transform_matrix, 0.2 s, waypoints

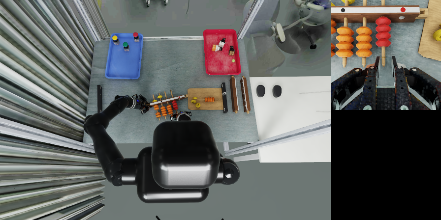R 356 -51 46, 48 12 -87, 25 -97 0, 25. L 420 143 15, 17 -60 -78, 96 26 0, 21. Camera 8 14 1247, 30 2 -96, 1 -100 -2
right matrix: 0.841 0.250 0.480 0.356 0.217 -0.968 0.124 -0.051 0.496 0.000 -0.869 0.046; gripper: 0.025
left matrix: -0.206 0.964 0.166 0.420 0.757 0.264 -0.598 0.143 -0.621 0.003 -0.784 0.015; gripper: 0.021

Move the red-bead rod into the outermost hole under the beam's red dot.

right matrix: 0.840 0.254 0.479 0.358 0.221 -0.967 0.127 -0.047 0.495 -0.001 -0.869 0.035
left matrix: -0.205 0.964 0.167 0.420 0.757 0.264 -0.598 0.143 -0.621 0.004 -0.784 0.015; gripper: 0.000
